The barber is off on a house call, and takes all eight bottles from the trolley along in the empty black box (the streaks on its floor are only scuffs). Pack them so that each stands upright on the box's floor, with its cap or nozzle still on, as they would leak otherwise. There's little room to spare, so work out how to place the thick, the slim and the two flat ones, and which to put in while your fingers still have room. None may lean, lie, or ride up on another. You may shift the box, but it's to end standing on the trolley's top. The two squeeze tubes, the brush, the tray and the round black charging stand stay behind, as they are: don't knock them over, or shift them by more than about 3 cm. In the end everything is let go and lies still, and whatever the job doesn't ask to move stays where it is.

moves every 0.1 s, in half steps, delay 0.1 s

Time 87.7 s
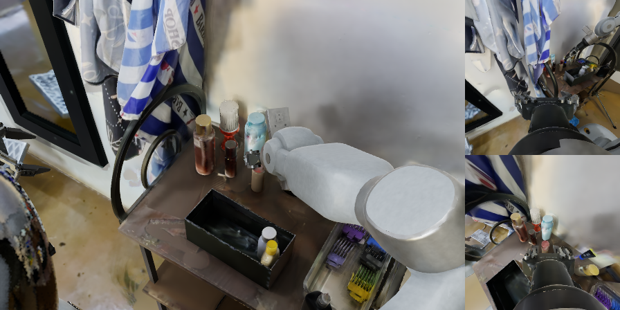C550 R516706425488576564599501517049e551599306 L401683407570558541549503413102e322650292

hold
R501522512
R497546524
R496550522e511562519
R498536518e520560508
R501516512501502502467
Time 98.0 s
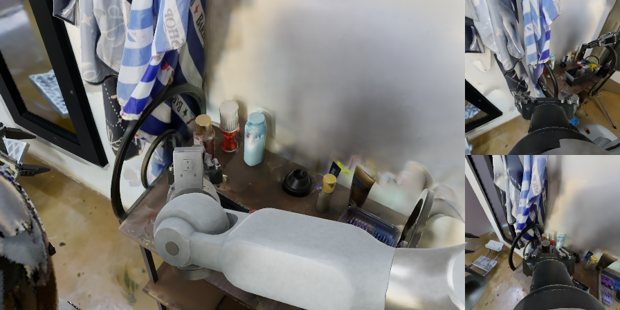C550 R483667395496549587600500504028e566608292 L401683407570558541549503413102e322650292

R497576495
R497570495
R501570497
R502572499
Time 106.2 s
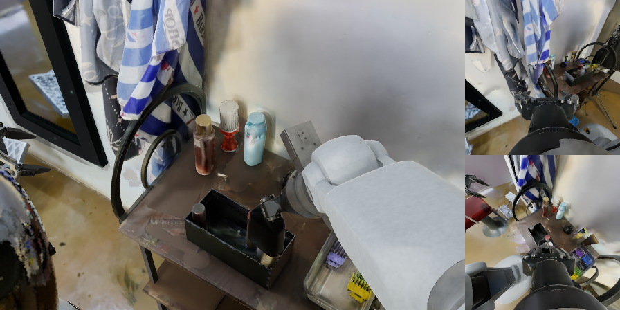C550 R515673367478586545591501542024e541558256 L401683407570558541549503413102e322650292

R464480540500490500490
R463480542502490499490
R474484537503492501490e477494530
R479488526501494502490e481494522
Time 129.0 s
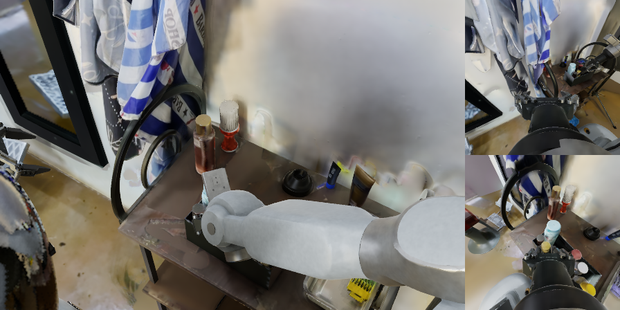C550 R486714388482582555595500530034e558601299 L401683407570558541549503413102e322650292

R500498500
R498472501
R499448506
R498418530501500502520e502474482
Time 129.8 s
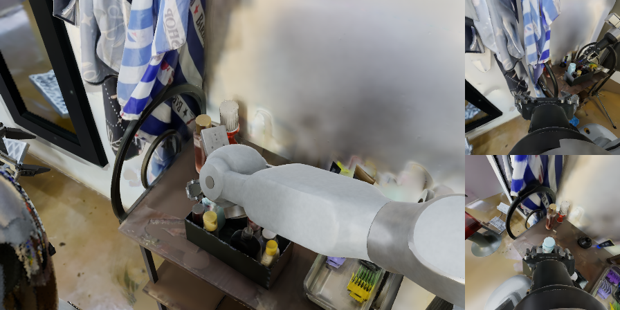C550 R486695397482582555596501529056e558595296 L401683407570558541549503413102e322650292

R504482517
hold
hold
R499502524505500504500e503514508
R497504586518500512500e499536527
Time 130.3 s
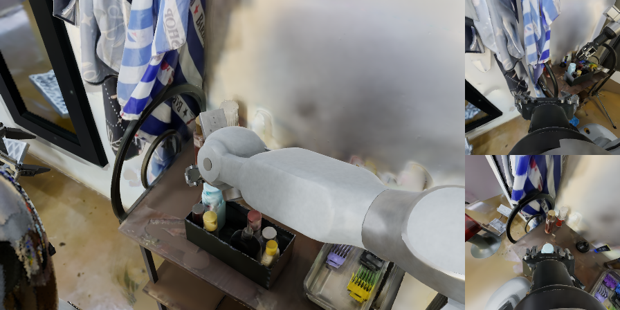C550 R486691400482581556596501529056e556594296 L401683407570558541549503413102e322650292

R500508649533498517500e490562550
R504516675543494517500e486584562
R504522661543488514500e481590561
R503526620534486508500e480582549
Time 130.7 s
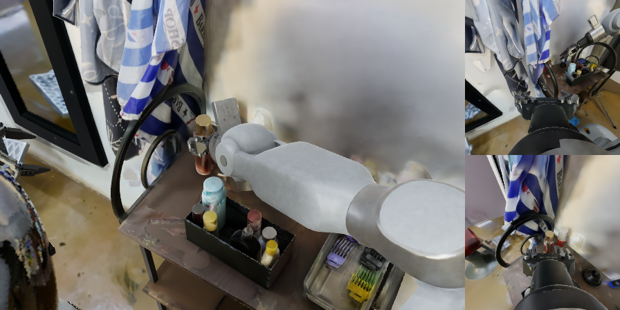C550 R483690430469560574593503536056e554606306 L401683407570558541549503413102e322650292

R504522572521490503500e487556530
R506514530508496502500e494526513
R504506507
R504502502
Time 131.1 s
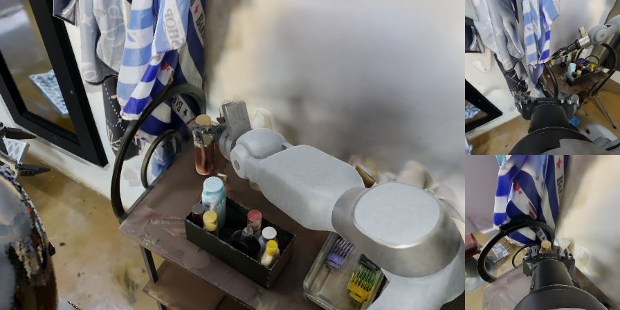C550 R482693443463549579590501543056e551615312 L401683407570558541549503413102e322650292

hold
hold
hold
hold
hold
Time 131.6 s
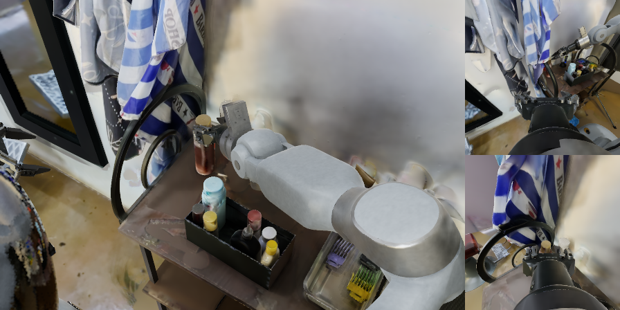C550 R482693443463549579590501543056e551616312 L401683407570558541549503413102e322650292

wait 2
R496518515
R488536529
R482538527
R487528521e493548512
R494514513500500500467e504544502
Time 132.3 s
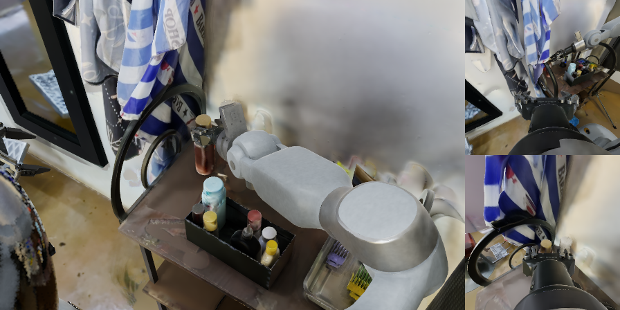C550 R481699448463549579590500543056e548621316 L401683407570558541549503413102e322650292

R497506507499502503467
R501498504500502500476
R501498502500500500486
R501478497500500500486e512504489
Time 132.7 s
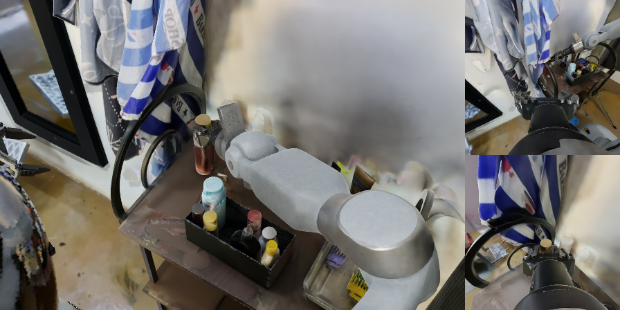C550 R480700449463550579591501542038e548625316 L401683407570558541549503413102e322650292

R500460493500500500486e519496485
R504424481504508502490
R508404468503512501490
R506394451501514502490
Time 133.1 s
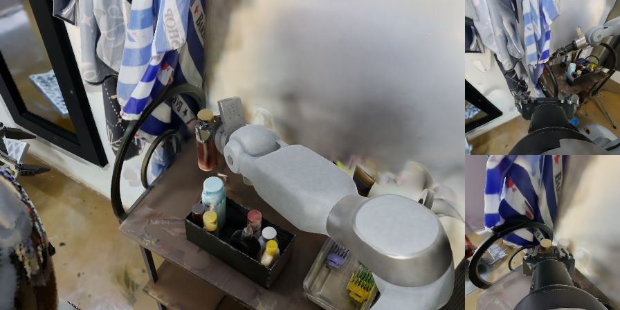C550 R483692446467550580593500538038e552623312 L401683407570558541549503413102e322650292

R510396443503518501490e540462452
R511404433503520501490e537470451
R507408428501522502490
R509408424503524501490
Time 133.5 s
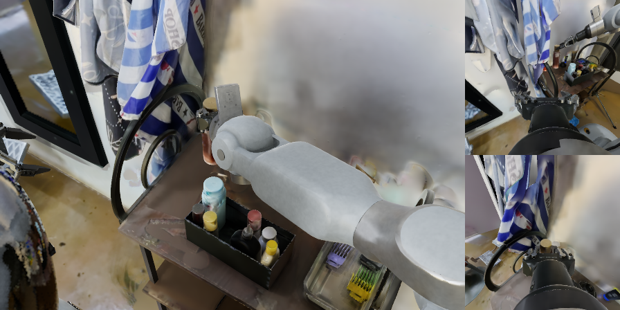C550 R488673435481550584598500522038e559614303 L401683407570558541549503413102e322650292

R511408423503524501490
R512414420503524501490
R514414421504524499490
R515418418502522499490
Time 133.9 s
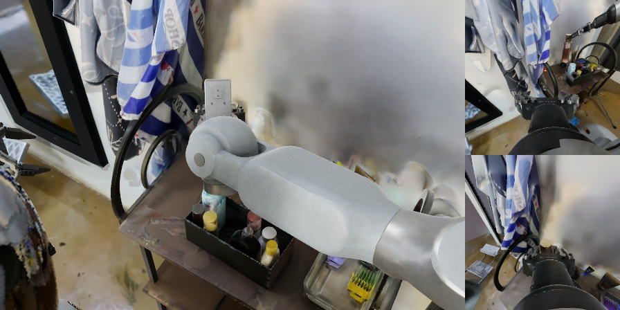C550 R493657419499550586600501501038e563606295 L401683407570558541549503413102e322650292

R518420418502520499490
R517418421504518499490
R520422422504518499490
R516436437504512499490
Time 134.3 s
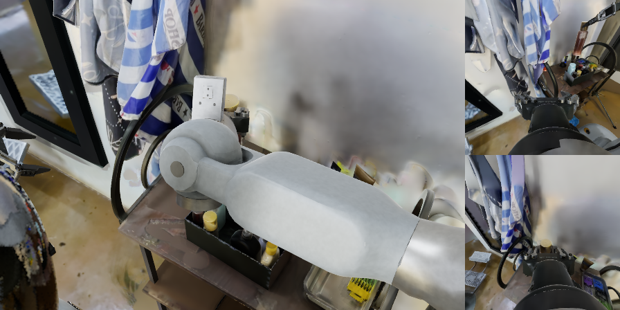C550 R498645404511551585599500487038e564598288 L401683407570558541549503413102e322650292

R509448453504506499490
R505470475
R500484493e497484488
R499496498e496488493
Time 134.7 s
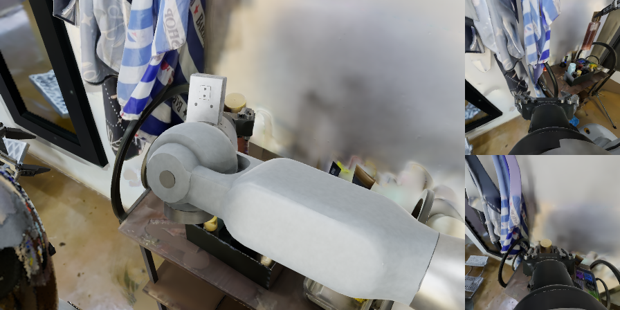C550 R501635394517550585598500480038e565593282 L401683407570558541549503413102e322650292

R500496500
R500496500
R500496500
R500496500
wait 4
